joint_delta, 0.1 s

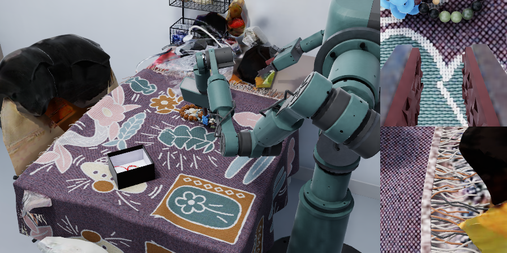R joints 68 -84 71 132 -20 -62 -157, 316 -422 124, 77 -1 -63, -2 -100 -2, 86. L joints -116 -120 144 -68 -15 82 33, 417 -96 86, 6 -44 -89, -99 6 -9, 13. Camera -2 1049 876, 32 -76 -57, -92 -39 0

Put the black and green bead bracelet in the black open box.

R495501503499501505500500 L509453523588522440492499
